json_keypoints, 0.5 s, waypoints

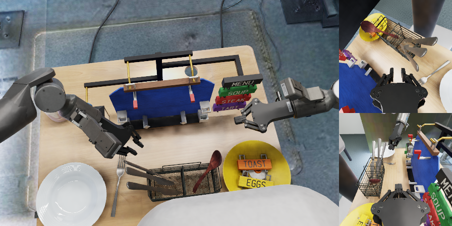R 316 -166 217, -1 95 -32, 100 1 1, 0. L 287 106 180, -37 -62 -70, -61 72 -31, 20. Camera 96 43 912, 36 -5 -93, -13 -99 0
{"right": {"points": [317.3, -279.2, 255.5, 306.3, -165.7, 216.9, 326.3, -165.4, 217.0]}, "left": {"points": [331.8, 179.7, 263.9, 275.2, 120.3, 174.2, 299.6, 91.5, 186.6]}}

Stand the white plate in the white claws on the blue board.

{"right": {"points": [317.3, -279.0, 255.6, 306.1, -165.4, 217.1, 326.1, -165.2, 217.3]}, "left": {"points": [315.1, 270.5, 226.5, 261.8, 184.8, 158.5, 299.3, 170.8, 158.6]}}
